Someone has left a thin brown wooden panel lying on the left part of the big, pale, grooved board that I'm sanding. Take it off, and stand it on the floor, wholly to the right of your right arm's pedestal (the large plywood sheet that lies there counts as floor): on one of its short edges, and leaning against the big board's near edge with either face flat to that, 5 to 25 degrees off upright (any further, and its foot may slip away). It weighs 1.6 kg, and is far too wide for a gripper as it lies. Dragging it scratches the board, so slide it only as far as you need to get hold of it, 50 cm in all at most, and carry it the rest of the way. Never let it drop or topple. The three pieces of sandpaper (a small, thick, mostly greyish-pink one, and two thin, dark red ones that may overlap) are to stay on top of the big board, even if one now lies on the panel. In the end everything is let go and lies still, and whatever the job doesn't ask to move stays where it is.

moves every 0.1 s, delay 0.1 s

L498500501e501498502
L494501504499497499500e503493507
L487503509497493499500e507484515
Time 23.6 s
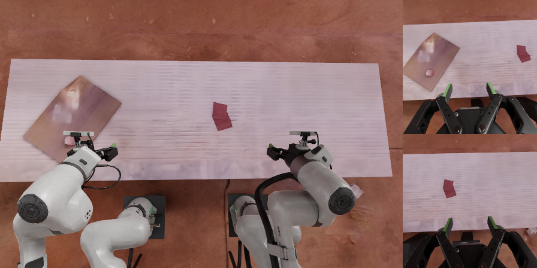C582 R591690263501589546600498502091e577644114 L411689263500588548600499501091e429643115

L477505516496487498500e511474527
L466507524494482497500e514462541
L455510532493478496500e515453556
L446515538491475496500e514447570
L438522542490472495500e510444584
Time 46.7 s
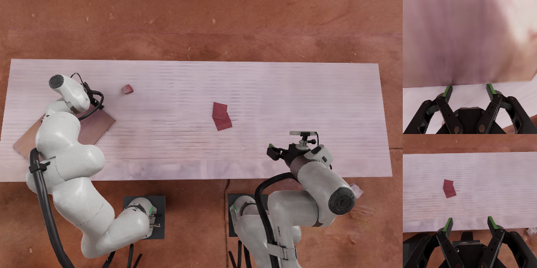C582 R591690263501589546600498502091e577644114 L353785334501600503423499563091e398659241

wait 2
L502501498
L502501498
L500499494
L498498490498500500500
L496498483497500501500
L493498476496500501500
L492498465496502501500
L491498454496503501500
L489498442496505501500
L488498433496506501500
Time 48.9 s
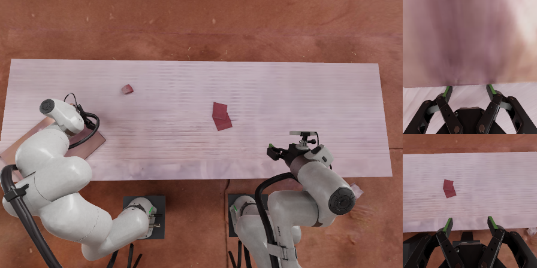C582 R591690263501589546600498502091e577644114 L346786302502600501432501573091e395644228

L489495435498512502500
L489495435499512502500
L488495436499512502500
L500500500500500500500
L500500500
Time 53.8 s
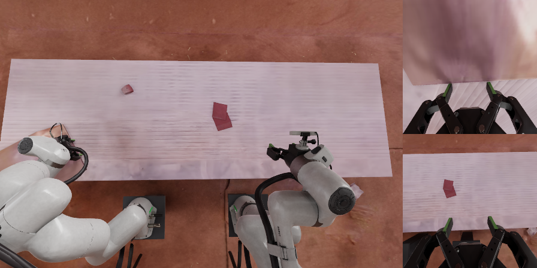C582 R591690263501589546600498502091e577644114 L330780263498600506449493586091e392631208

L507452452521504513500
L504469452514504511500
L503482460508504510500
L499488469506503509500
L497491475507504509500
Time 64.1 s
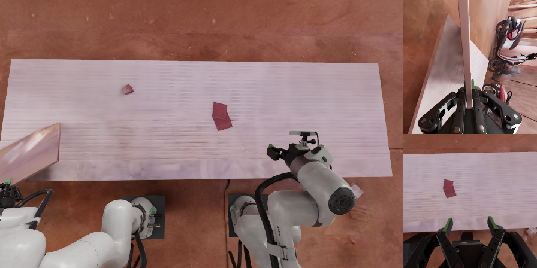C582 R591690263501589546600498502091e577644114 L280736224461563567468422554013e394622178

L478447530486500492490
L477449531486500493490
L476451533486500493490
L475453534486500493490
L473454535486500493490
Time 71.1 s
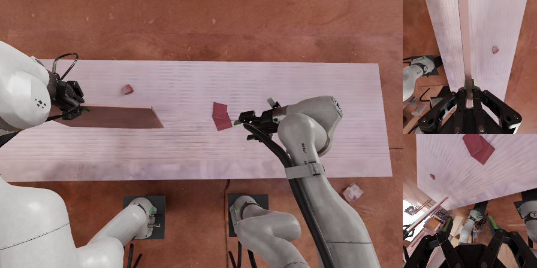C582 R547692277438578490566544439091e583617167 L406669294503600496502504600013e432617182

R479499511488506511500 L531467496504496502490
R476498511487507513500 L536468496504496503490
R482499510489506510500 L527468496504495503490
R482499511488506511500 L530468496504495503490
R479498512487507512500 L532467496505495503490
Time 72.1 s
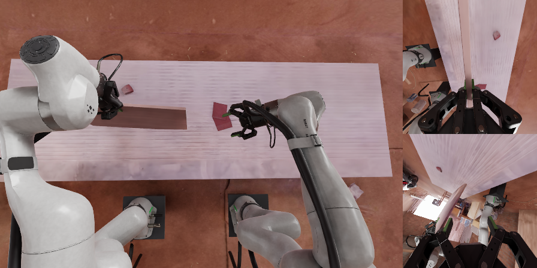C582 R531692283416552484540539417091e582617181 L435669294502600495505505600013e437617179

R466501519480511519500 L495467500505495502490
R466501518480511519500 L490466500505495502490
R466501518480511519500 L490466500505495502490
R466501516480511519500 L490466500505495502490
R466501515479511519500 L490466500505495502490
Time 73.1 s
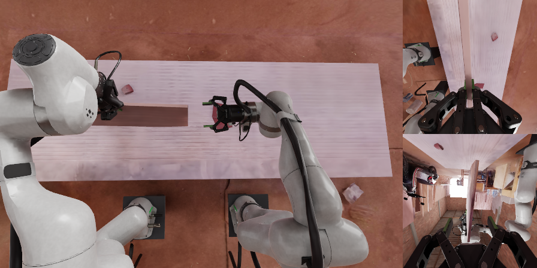C582 R504692294400504497503506400090e576620199 L434661293501600499501501600013e438617177

R457501504493503505494 L498495504
R463500504495502503500 L498496505
R476500504496502501500 L498496506
R480501505497502501495 L498496506
R483501507497502501495 L498496506
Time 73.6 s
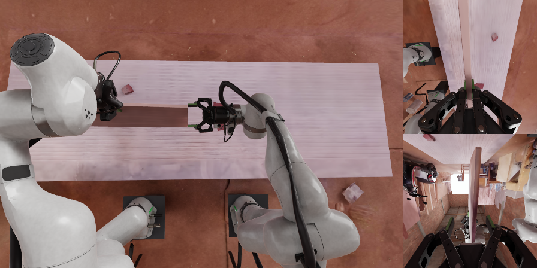C582 R491692293400500497503502400084e573620201 L434661292500600498500502600013e438617177

R482501507497502501500 L498496506
R483502507497502500500 L499496506
R484502507497502500500 L499496506
R485502508497502500500 L499496506
R486502508497502501500 L499497506
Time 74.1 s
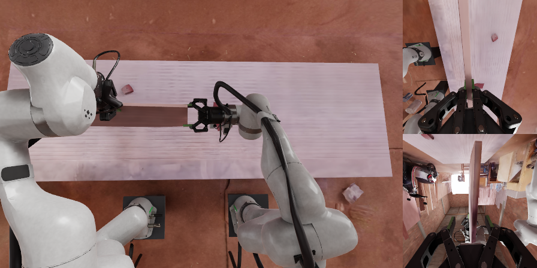C582 R486692293400501498502502400079e572620201 L434661293500600499500501600013e438617177

R486502508497502501500 L499497506
R487503507498502501500 L499498505
R490503507 L499498505
R493503507 L499498505
R495503507 L499498505
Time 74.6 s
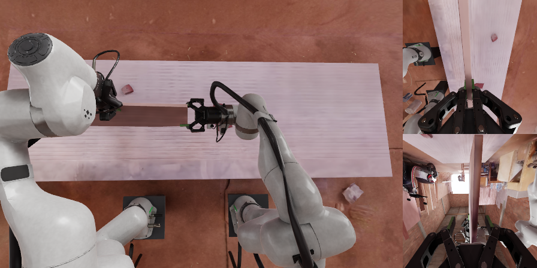C582 R483692293400500498502502400079e571621201 L434661293500600499500501600013e438617177

R495503508 L499498505
R495503506 L499498505
R496502504 L500499505
R498501503 L500500504
R499500502 L500501503
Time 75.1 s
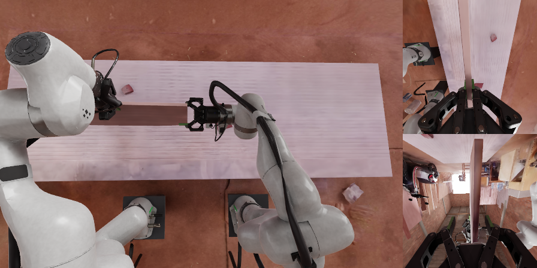C582 R483692294400500499501501400079e571621202 L434660294501600500500500600013e438617178

R499500502 L500501502
R499500502
R499500502
R499500502
R499500502
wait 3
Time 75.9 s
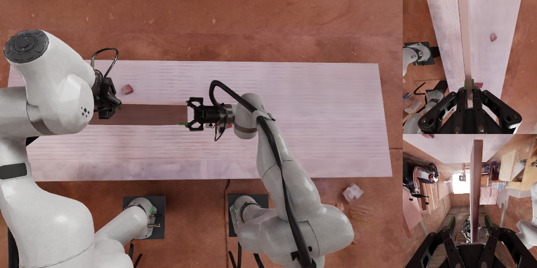C582 R482692295400500500500501400079e571621202 L434660294501600499500501600013e437617178

hold
hold
hold
hold
hold
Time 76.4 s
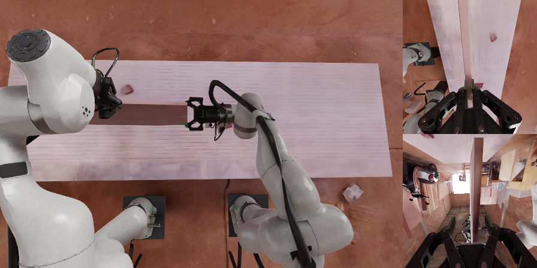C582 R482692295400500500500500400079e571621202 L434660294501600499500501600013e437617179

hold
hold
R501499497498500502470
R502499495496499504470
R502499494496499504460
R502500494497499504460
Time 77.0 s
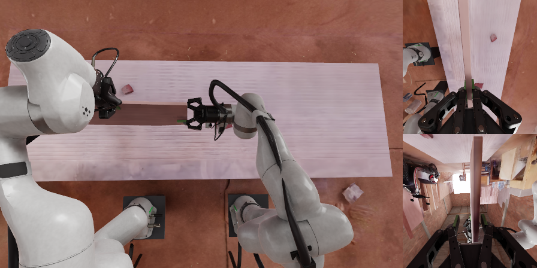C582 R482692295400498500500498400049e571621203 L434660294501600499500501600013e437617179

R503500494498499503460
R503499494499499502463
R504498495500500502480
R504498496500500502488
R504498496500500502488
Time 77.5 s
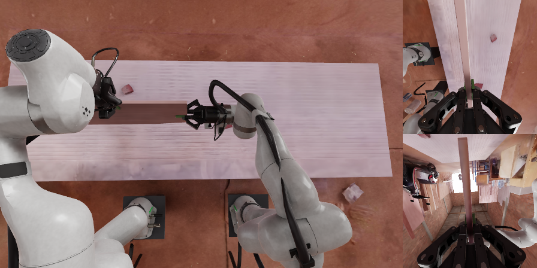C582 R482693295400498499501497400012e570621203 L434660294500600499499501600013e437617179

R504498496500500502488
R504498496
R504498496
R504498496
R504498496
R510492497500500498490 L504501500501500496490
R517486497501500494490 L507502500501500493490
R528477497501500488490 L512503500501500487490
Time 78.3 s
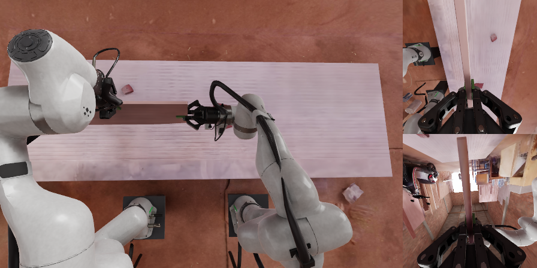C582 R483693294400496499501496400012e571621201 L434660294501600499500501600013e437617178

R538468497501499483490 L518505500501500482490
R538467497501500482490 L518506499501500482490
R539464496501500480490 L519509499501500480490
R538464495501500479490 L520511498501500479490
R534467496501500480490 L519513498500500480490
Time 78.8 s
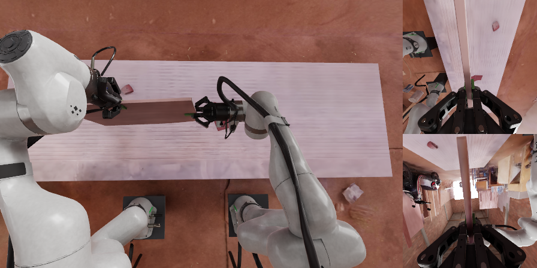C582 R494683295401514499501496400012e576618192 L441660294519598499499501600013e436617178

R535464496501499478490 L521516498501500479490
R536462497502499477490 L524517498501500477490
R531466498502500480490 L522516499502499480490
R531463499503500479490 L525518499502499478490
R532461499503500477490 L528520499502498476490
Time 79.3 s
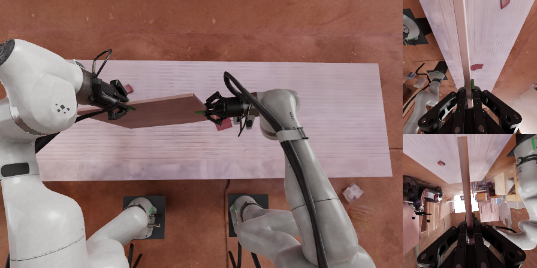C582 R505674294407536497501495400012e579617182 L447664294540592498501502600013e435617178

R526466499502500481490 L524518498502498479490
R527462499502500479490 L528520497502497477490
R528460498502500477490 L531522496501497475490
R529456498502499474490 L537525496501497472490
R529453498503499472490 L540528495501496470490
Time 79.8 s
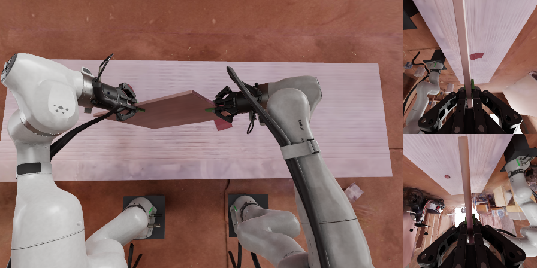C582 R515665295419559497500495400012e580616178 L456669294561579498502501600013e434617178

R527454499503500472490 L543530495501496469490
R524455499503500472490 L544532495500496469490
R521457500503500472490 L545533496500495469490
R518459502503500472490 L546534496499495469490
R511466504503500480490 L535527498499495476490
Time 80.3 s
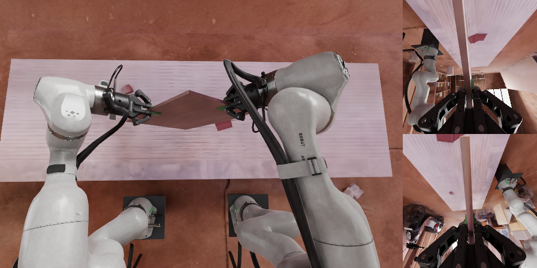C582 R525654293444583497500496400012e579616178 L471678293583555499503498600013e433617178

R508470507503500481490 L534528499498494477490
R508471509503500480490 L536528500497494476490
R507473509503500483490 L531524500497494479490
R507473508503500481490 L536526499497494477490
R507474508503500480490 L538528499497494476490
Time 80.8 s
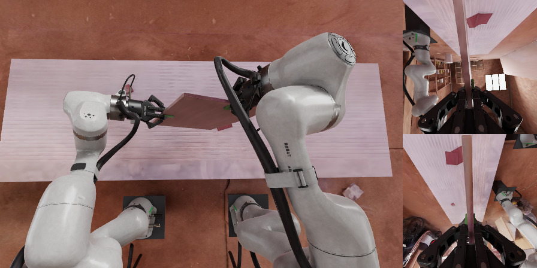C582 R529650292463593496500496400012e577617182 L482686293593536498503498600013e430617184

R505475508503500482490 L535525499497494478490
R505476507503500482490 L536526498496495478490
R503478507503500484490 L534525499496495480490
R502478507504499485490 L532524499496494481490
R501479506504499486490 L529522498496494483490
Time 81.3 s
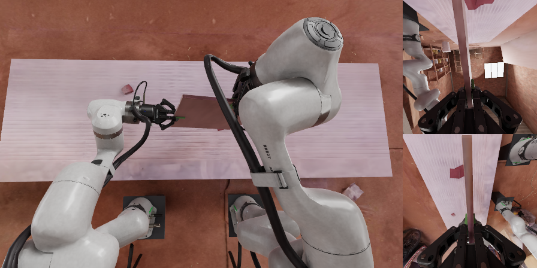C582 R532648293483598496500496400012e574617187 L493692293599515498502497600013e427618192

R500479505504499488490 L525519497496494485490
R498479504504499491490 L521517497496495488490
R498479503504499492490 L517514496496495489490
R497479503504499493490 L515513495496495491490
R497479502504499494490 L514512495496495491490
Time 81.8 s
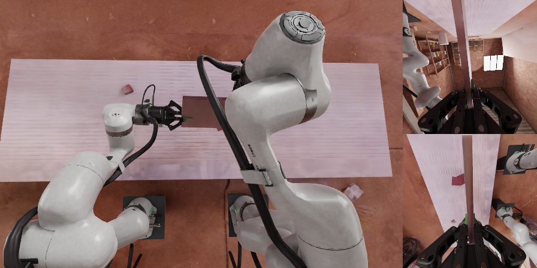C582 R534648294493600496500496400012e573618190 L499696294600504499501497600013e424620200

R497479502504500494490 L514512495496495491490
R497479501504500494490 L514512494496495491490
R496479501504500494490 L513512494496495492490
R496479501504500496490 L510510494496495493490
R495479501504500497490 L508509494496495494490
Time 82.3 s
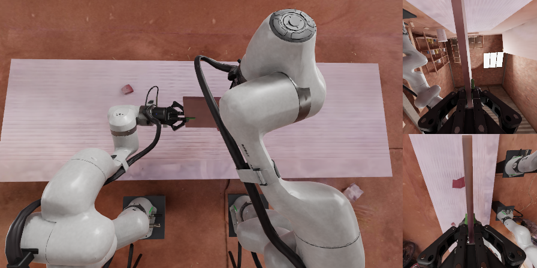C582 R534648294498600496500496400012e572618192 L502698294600500499501496600013e424621203

R495479501504500498490 L506508495496495495490
R495478501505500498490 L506507495496495495490
R495478500505500498490 L506507494496496495490
R495478500505500498490 L506507494496496495490
R495478500505500498490 L506507494496496495490
R495478500505500498490 L506507494496496495490
R495478500505500498490 L506507494496496495540
R495479501504500498490 L505508495496496496540
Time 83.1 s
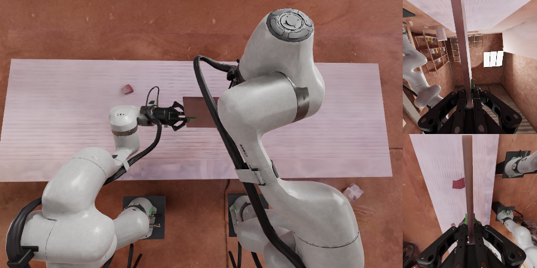C582 R534647294499600496500496400012e572618192 L503697294600497500500496600013e423622203

R496483502504500499490 L502509495496496498540
R501486506504500499490 L498513495496497500540
R507489509504501500490 L495515496496497501540
R511490511504501500490 L494516496496497502530
R513490511504502500490 L494517496496497502517
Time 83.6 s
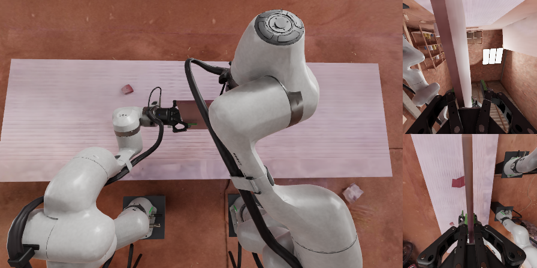C582 R530646291500600496502496400012e571618192 L505696294600494500500497600076e424622204

R513489511504502500490 L494517496496497502500
R513489511504502500490 L494517496496497502500
R513489511504502500490 L494517496496497502500
R513488511504502500490 L494517496496497502500
R513488511504502500490 L494516496497497502500
R512489510504502500490 L494513498498497502500
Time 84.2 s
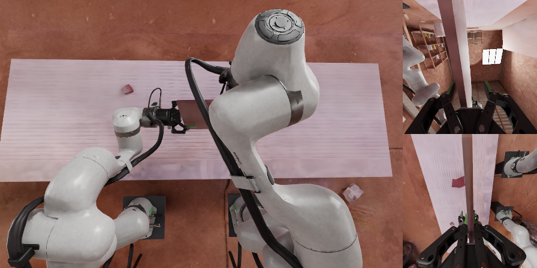C582 R530645292499600497502497400012e571618192 L505698293600494501499499600080e424622204

R511492508503501499490 L495507499
R510493508503501499490 L496504501
R520494505503501499490 L496503501
R530494502503501499490 L496503501
R544494498503501499490 L496503501
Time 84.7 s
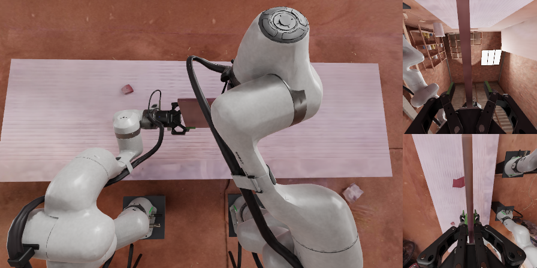C582 R531645292499600497501497400012e572618192 L505699293600494502498500600080e424622204

R555494494503500499490 L496503501
R560494489503499499490 L496502500
R563494483503499499490 L498501499
R562495479503499499490
R561496478504499499490
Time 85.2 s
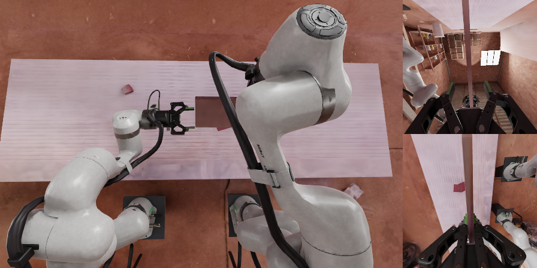C582 R548644292499600496500496400012e574617189 L504700293600495503497500600080e423622204

R548497481504499499490
R548498482504499499490
R549499483504499499490
R554499484504498499490
R547499487504498499490
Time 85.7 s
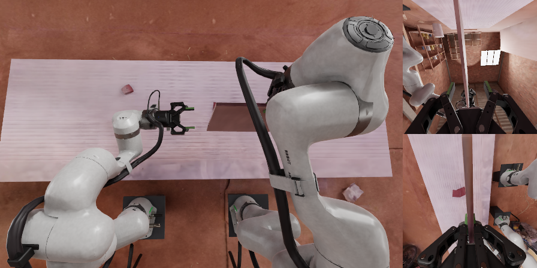C582 R562644287499600496499496400012e577616182 L504700293600495503497500600080e423622204

R550498487504498499490
R551498486505499499490
R554498484505499499490
R546498486505499498490
R547498485505498498490
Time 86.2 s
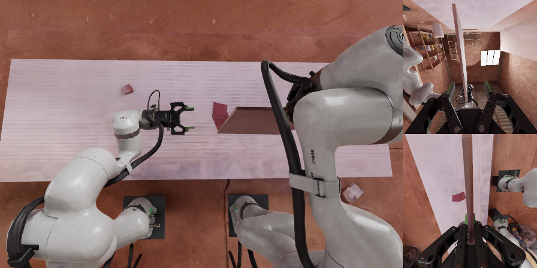C582 R578644284499600496499496400012e580616178 L504700293600495503497500600080e424622204

R548498485505498498490
R552498485505498499490
R544498487505498499490
R547498487505498499490
R548498486504498498490
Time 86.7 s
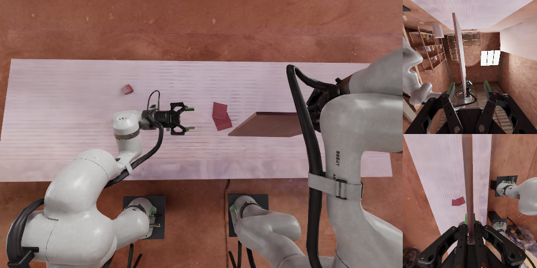C582 R592644281498600496499496400012e581616175 L504700293600496503497499600080e424621203

R552498485504498498490
R544498487504498498490
R546498485504498498490
R547498485505498498490
R551497484505498498490
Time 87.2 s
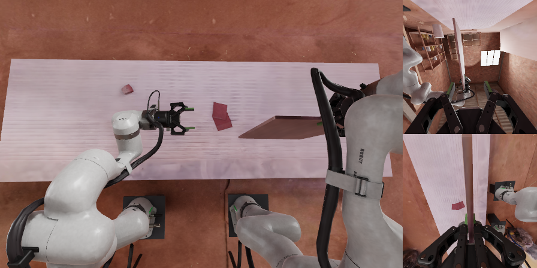C582 R607644278498600496499496400012e583616174 L504700293600496503497499600080e424621203

R542497486505498498490
R544497485504498498490
R546497485504498498490
R550497485504497498490
R543496488504497498490
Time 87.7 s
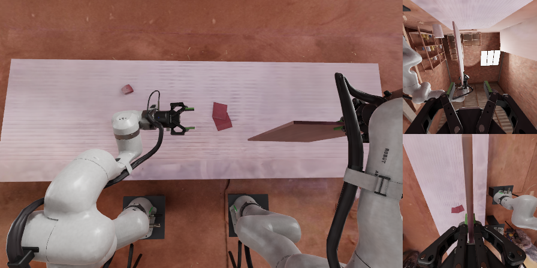C582 R621645273497600496499496400012e584617173 L504700293600496503497499600080e424621203

R545495487504498497490
R547495487504498497490
R551495486504498497490
R544494490503498497490
R545495486503498497490
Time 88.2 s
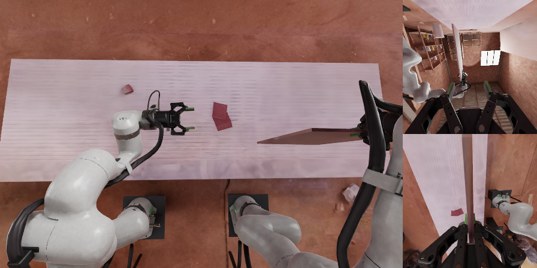C582 R635645268497600498499498400012e586617172 L504700292600496503497499600080e424621203

R545495483502498497490
R548496479502498497490
R541496483502498496490
R540497477501498496490
R538498473501498496490
